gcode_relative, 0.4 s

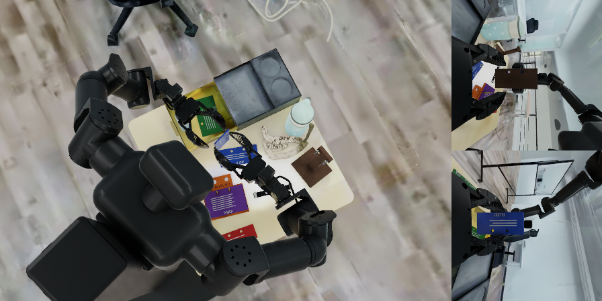R 280 57 222, -1 100 0, 100 1 0, 64. L 280 90 187, 0 -100 0, -100 0 0, 75. Camera 9 -213 1981, 14 14 -98, 69 -72 0

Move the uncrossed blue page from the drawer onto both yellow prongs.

T1 G91 G1 X0.0 Y0.0 Z0.0 A0.0 B0.0 C0.0 S51.9
T2 G91 G1 X0.4 Y7.9 Z0.1 A0.0 B0.0 C0.0 S75.5
